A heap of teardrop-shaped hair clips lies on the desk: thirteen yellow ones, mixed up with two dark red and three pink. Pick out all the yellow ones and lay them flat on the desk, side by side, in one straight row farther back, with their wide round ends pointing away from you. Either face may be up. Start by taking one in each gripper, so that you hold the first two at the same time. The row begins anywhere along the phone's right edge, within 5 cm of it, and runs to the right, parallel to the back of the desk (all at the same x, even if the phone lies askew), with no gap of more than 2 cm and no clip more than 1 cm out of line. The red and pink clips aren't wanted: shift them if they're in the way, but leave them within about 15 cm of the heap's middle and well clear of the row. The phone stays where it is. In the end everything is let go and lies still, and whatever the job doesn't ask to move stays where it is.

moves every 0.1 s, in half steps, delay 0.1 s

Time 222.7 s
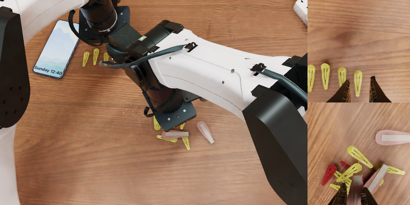C563 R500664322509599510547505412016 L469663368502597524600498502018

R495494506
R496496504
R498498504
R498498502
hold
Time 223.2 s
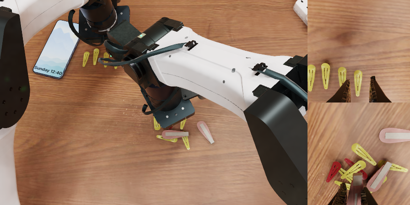C563 R499663322508599511546506412016 L468663368502597524600498502018

hold
R514502475
R528504448
R542506420
R543510412496500496490
R535514417
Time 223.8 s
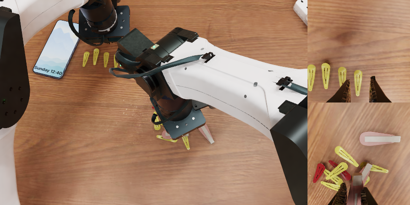C563 R505661314508599511546506411016 L469662368502597524600498502018

R534530421
R536542421
R531540433496500496490
R519542458493502493490
R507548481493502493490
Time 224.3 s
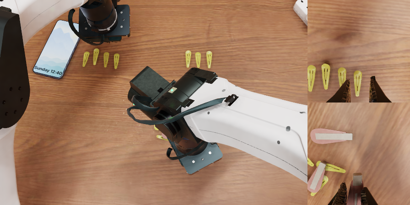C563 R510664302508599511546506411016 L469662368502597524600497502018

R507554485491500491490
R512560481489498487490
R512554479489498489490
R512548479491498491490
R514542479491498491490
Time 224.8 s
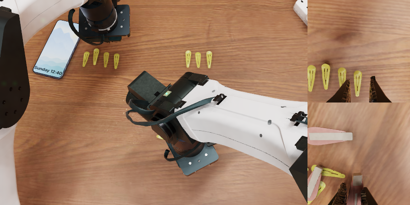C563 R509669303509599510546505411016 L469662368502597524600497502018

R516538477491498491490
R514534477491498491514
R514532479491498491508
R514532479491498491506
R514532479493498491500
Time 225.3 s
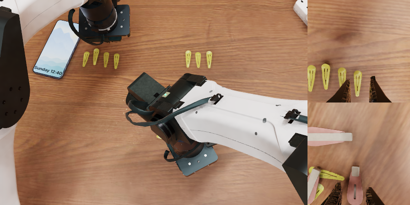C563 R509671303511599508546503411024 L469662368502597524600497502018

R512526481493498493500
R507514489
R504508496
R504506496
R504506496
R496486502504500506500
R489464509511500511500
R489442511515500517500
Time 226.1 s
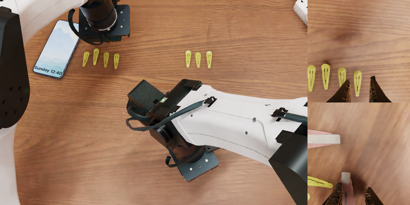C563 R510673301512599507547500412024 L469662368502597524600497502018

R487422513518500521500
R487430517515494517500
R491450517509488509500
R496464524504472500500
R493458539504460500500
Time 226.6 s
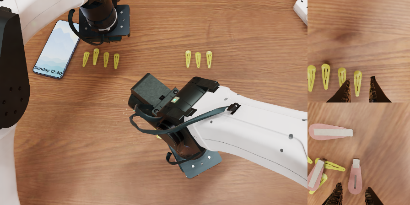C563 R509666302506599513550508414024 L469662368502597524600498502018

R487456557504450500511
R487462565504446498511
R489474567504444496506
R489476567504442496500
R490476571506442496500
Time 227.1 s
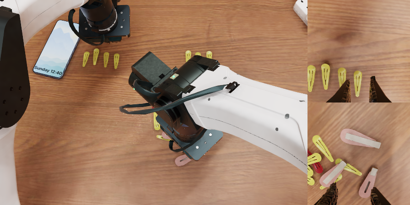C563 R508663311505599514573505432035 L469663368502597524600498502018

R490474571506440496500
R491484567508444495500
R493490559508448497500
R494492551508456497500
R492490549508464499500
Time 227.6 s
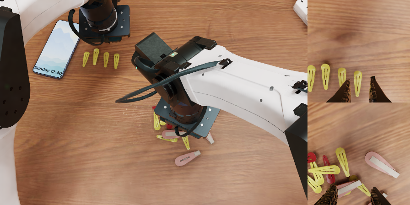C563 R508665318505599514591501458035 L469663368502597524600498502018

R492488545510470501500
R491488541510476501500
R493490537508478501500
R497492534508480501500
R497492536508482501500
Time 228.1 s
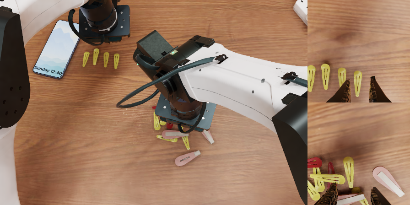C563 R507668321504599516596501472035 L469663368502597524600498502018

R498488530508486501500
R498488524506490502500
R498484524506494502500
R500484522506496502500
R500484522506498502500
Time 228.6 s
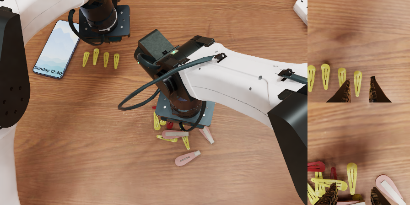C563 R507669323503599516598501478035 L469663368502597524600498502018

R500482522506500503500
R498482520506500503500
R493482519506500503500
R493486515506500502500
R497490508
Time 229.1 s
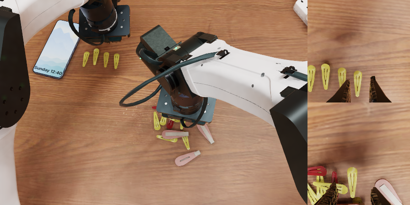C563 R507667325502598518598502478035 L469663368502597524600498502018

R498494504
R498494502
R498494502
R498496500
hold
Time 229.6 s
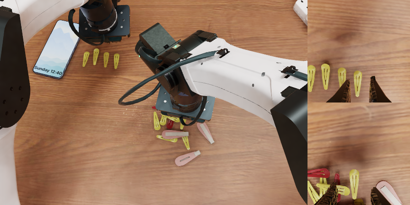C563 R507667325503598519598501478035 L469663368502597524600498502018

hold
R497506508500498502487
R495514516500498502487
R495516516500498502493
R500526504496498498500
R505538494490498495500
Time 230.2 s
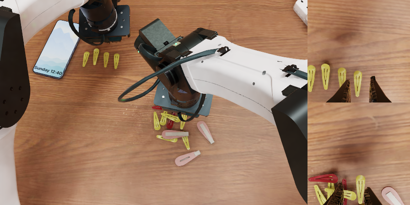C563 R506667328500597522598504478022 L469663368502597524600498502018

R507536491490498495500
R505528494492498497500
R503520494494498497500
R503518494494498498500
R503518494494498498500
R503518494494498498500
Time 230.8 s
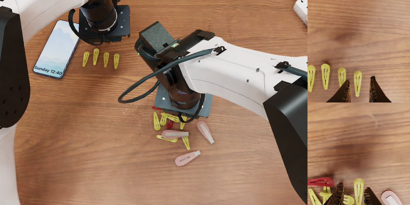C563 R506669328502598520598502479022 L469663368502597524600498502018

R503518494
R502518494494500498500
R501518492
R503520492494500497500
R503518492494500497500
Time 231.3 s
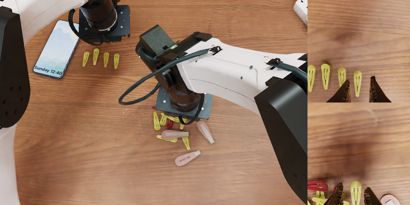C563 R507672327503598518598500480022 L469663368502597524600498502018

R503518492494500497500
R502510494
R502502496
R502502496
R502502496
R500502496
R502502496
R502502496
R502502496
R500502496498500500478
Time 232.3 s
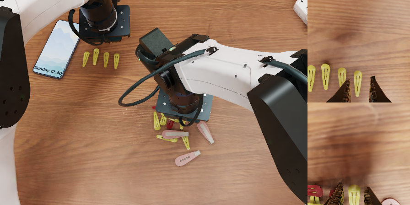C563 R507674327504599516598499480022 L469663368502597524600498502018

R500502498500500500478
R502502498500500500489
R502502496500500498489
R502502496498500498489
R498480502504500504490 L482494479498502500518
R493458511511500509490 L465488461496504500518
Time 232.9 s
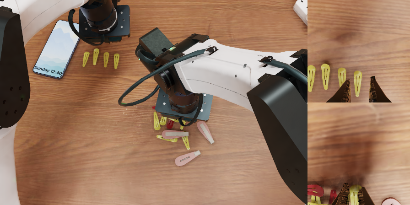C563 R507674327504599516598499480012 L469663368502597524600498502027

R491440511515500511490 L447484440496504500509
R493422511517500513490 L434470435500504500500
R495422508517500511490 L445460446504506498500
R497442512511500507490 L447462444504508498500
R497460516506498503490 L447470438502508500500
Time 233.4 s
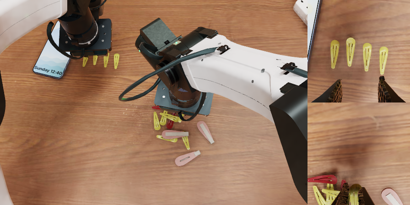C563 R506666328500598521598504480012 L458662357500598520600499502036

R496466524506496503490 L442472430500508500500
R492464545506494503490 L440470433502508500500
R493468559504492502490 L440470431502508498500
R492474569502490502490 L442472429500508498500
R492484575500488500490 L444476428500510500500
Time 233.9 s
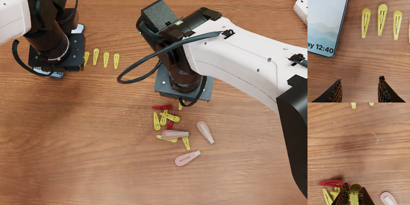C563 R506661336500598521598504482012 L445657345500598519600500501036

R491490583500486500490 L446478426498510500500
R488492579502486500490 L452482432498510500500
R490494579502486498490 L459484437498510500500
R490496575500486498490 L465488443498510500500
R490496571502486500490 L472490448498510498500
